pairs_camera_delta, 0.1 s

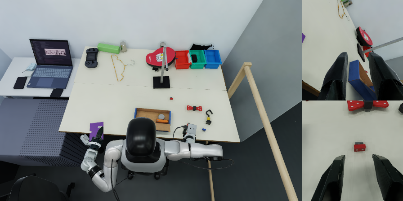R 243 179 1074, 16 -45 88, 98 17 -9, 36. L -299 172 1001, 18 -81 56, 42 -45 -79, 26. Camera 1072, 1 -49 -87

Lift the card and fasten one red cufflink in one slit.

R: rotation rx=+0.1 ry=+0.1 rz=+0.0 grip=-1 | L: position x=-28 y=+55 z=+17 rotation rx=+2.2 ry=+6.8 rz=-17.1 grip=-1
